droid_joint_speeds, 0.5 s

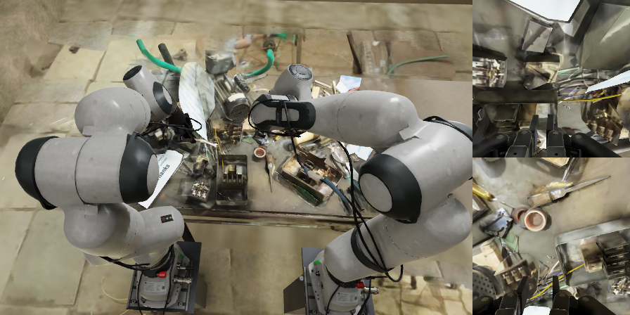R joints 26 -4 4 -139 22 146 116, 447 -19 210, 8 28 -96, -97 24 -1, 30. L joints 21 -12 -21 -147 -35 129 -65, 418 229 190, -3 -38 -93, 100 -1 -2, 13. Camera -197 24 1115, 50 3 -86, 5 -100 -1

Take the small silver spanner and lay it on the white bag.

[-0.15, -0.10, -0.04, -0.14, -0.17, 0.04, 0.25, 0.67, 0.13, -0.01, 0.24, -0.09, -0.02, -0.14, 0.36, 1.00]
